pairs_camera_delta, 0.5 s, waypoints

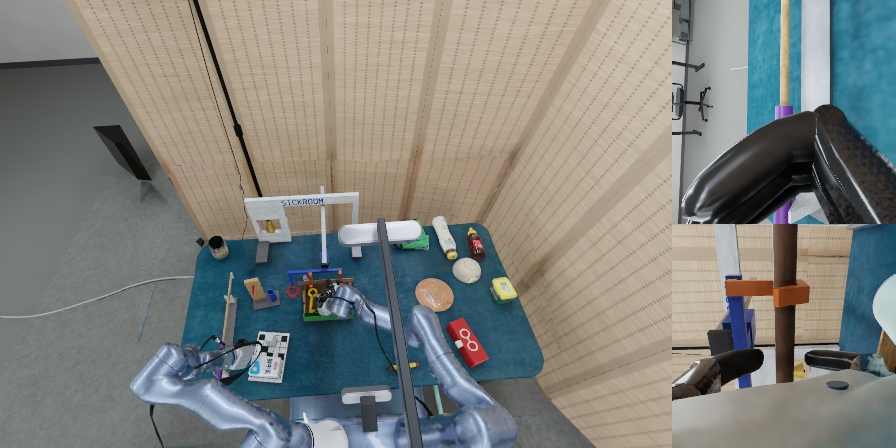R -31 219 1180, -5 -74 67, 3 67 74, 31, tips -7 95 117, -23 118 144, -25 79 89, -39 79 74, -58 82 68. L -389 456 1145, -73 14 67, 66 40 63, 38, tips 4 92 125, 24 123 145, 24 77 86, 39 75 74, 56 75 66. Camera 1249, -3 -62 -79

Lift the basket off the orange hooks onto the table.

R: position x=-1 y=-5 z=+4 rotation rx=+0.0 ry=+0.1 rz=+0.5 grip=-13 thumb thumb_x=+1 thumb_y=+2 thumb_z=-4 index index_x=+0 index_y=-6 index_z=-2 | L: position x=+0 y=-2 z=+0 rotation rx=+0.3 ry=+0.0 rz=+0.0 grip=+7 thumb thumb_x=+0 thumb_y=+1 thumb_z=-1 index index_x=+0 index_y=-1 index_z=+0
